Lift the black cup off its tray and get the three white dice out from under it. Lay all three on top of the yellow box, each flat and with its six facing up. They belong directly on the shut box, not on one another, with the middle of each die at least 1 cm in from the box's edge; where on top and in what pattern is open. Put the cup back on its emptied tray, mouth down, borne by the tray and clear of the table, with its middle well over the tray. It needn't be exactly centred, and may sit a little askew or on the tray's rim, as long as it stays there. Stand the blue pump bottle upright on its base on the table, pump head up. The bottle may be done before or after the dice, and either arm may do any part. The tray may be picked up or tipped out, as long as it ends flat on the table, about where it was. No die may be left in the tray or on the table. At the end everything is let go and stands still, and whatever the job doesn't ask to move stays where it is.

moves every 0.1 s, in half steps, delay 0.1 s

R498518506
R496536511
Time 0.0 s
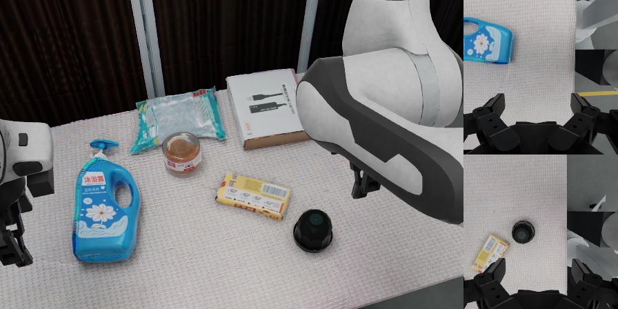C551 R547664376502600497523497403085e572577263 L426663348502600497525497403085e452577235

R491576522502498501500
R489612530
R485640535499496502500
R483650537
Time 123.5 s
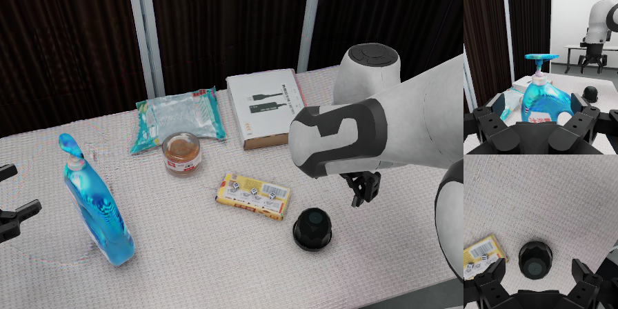C551 R552701394500600500569499427085e563569299 L418671377578510562562500422085e425573284

hold
hold
hold
hold
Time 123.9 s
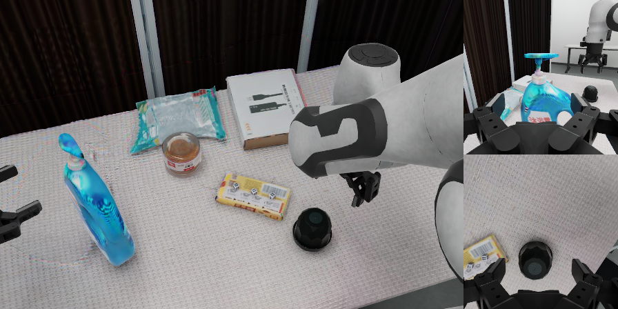C551 R552701394500600500569499427085e563569299 L418671377578511562562500422085e425573284

hold
hold
hold
hold
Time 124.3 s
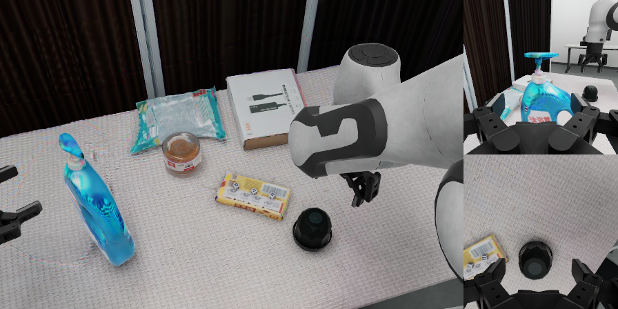C551 R552701394500600500569500427085e563569299 L418671377578511562562500422085e425573284

hold
hold
hold
hold
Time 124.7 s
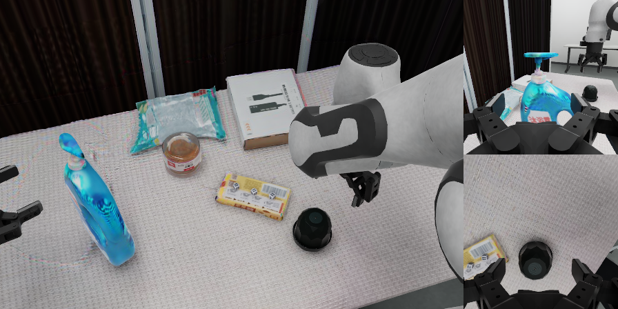C551 R552701394500600500569500427085e563569299 L418671377578511562562500422085e425573284

done
